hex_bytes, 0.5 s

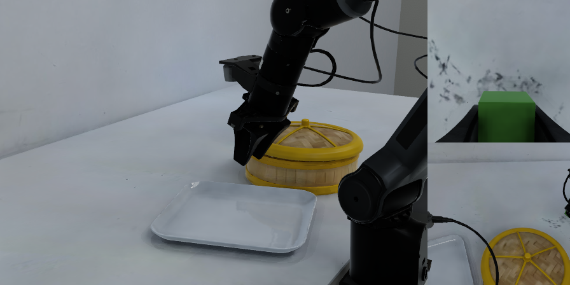R 107 335 1318, -29 96 1, 4 0 100, 31. L 52 267 843, -28 93 23, -63 0 -77, 32. Camera 387, 0 29 96, 100 0 0

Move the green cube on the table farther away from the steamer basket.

BCCB2D9B87F2839827CC5800800800800800800AE1
